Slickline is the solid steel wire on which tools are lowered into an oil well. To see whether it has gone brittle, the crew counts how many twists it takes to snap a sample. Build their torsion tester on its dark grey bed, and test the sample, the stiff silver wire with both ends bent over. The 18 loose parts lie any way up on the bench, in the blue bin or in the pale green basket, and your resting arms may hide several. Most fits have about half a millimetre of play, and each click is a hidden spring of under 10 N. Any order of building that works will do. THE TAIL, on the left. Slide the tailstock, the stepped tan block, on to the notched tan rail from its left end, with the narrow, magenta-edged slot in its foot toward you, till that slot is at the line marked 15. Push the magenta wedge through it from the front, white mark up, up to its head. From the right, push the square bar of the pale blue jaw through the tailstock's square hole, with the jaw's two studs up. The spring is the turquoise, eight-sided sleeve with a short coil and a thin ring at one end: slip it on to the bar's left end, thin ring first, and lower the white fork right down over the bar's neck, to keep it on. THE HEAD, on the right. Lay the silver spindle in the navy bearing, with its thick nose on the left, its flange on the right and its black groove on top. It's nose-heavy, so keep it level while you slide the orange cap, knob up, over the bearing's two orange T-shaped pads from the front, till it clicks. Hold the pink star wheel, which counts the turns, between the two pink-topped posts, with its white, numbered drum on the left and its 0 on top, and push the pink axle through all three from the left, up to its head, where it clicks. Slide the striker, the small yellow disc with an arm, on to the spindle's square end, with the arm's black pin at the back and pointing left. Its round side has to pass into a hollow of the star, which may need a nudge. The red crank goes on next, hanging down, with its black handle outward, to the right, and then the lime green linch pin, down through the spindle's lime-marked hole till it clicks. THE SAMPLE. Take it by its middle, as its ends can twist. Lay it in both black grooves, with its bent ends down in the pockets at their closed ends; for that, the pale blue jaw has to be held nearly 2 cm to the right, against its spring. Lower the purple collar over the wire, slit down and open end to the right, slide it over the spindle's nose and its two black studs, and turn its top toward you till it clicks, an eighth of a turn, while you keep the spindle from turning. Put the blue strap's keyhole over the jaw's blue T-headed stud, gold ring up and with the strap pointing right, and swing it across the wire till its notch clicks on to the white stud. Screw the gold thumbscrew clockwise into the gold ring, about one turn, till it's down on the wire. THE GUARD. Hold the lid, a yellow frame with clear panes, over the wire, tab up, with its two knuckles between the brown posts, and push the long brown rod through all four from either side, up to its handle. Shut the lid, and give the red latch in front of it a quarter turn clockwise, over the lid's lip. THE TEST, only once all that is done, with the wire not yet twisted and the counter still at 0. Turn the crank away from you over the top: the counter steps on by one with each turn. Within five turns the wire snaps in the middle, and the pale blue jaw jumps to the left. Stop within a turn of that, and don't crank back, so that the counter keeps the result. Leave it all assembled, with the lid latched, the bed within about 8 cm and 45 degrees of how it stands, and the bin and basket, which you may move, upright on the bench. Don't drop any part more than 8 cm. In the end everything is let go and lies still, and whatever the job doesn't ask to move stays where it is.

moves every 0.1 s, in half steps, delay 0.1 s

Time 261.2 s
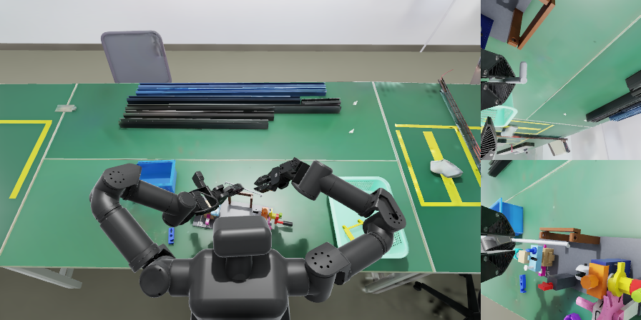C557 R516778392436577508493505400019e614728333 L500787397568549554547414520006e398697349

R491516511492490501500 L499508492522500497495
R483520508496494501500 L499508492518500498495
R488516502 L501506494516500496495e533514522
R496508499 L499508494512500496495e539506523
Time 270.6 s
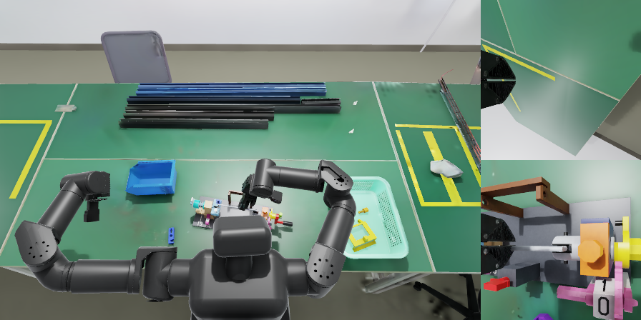C557 R498812383472596504484499401005e581723359 L322762378418555516444427460003e369698296

hold
L485520466506476487500
R500500498500500498495 L473540429513450474500
L471546415513438472500
L481548418513438472500
L498556424510438468500
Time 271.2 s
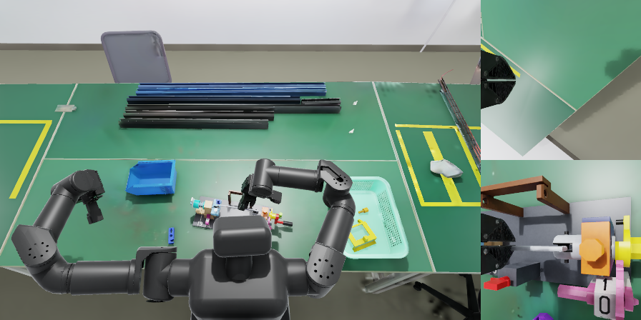C557 R498812382473596504484499401005e581722359 L320771365428569494449442436003e368699294

Re498486502 L507556427508438469500
Re498484502 L526560436508438467500
R502500504 L539560443506440467500
L552560453506442465500
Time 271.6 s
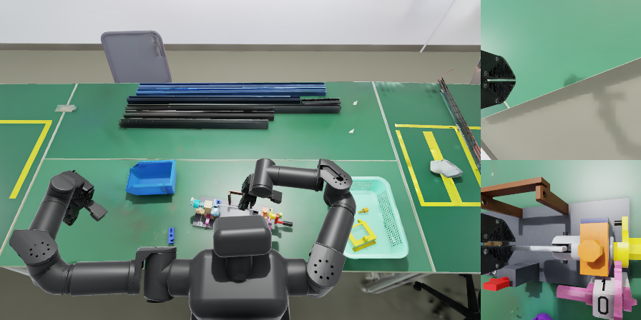C557 R499812383473596504484500401005e581721359 L324783351455585472471457415003e368700293

L563558460503442463500
L575554470501442462500
L584550481501444460500
L596542496499446458500
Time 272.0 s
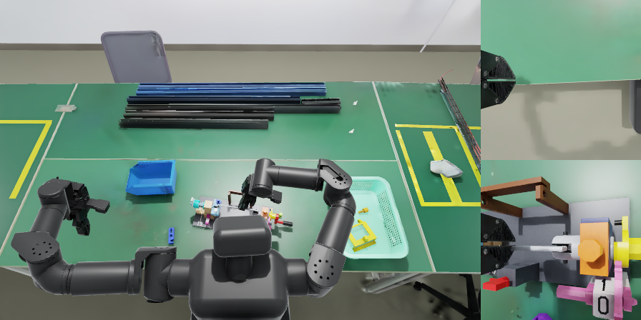C557 R499812382473596504484499401005e581721359 L340795345495593464498464407003e367704293

L603534503496448456500
L613526520498450454500
L616516527496452452500
L620504539496454450500
